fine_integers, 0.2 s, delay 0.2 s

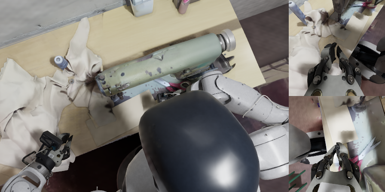R 247 -52 67, 6 71 -70, 98 -17 -8, 0. L 253 319 121, 52 -67 -54, -79 -61 0, 0. Camera 139 64 1173, 16 -6 -99, -35 -94 0
24677,-5228,6670,-19186,-15639,-7230,0,25304,31860,12136,21862,-10787,12016,0

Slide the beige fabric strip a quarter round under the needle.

24789,-2423,6254,-18760,-16080,-7104,0,24590,30917,11249,21736,-10896,11973,0
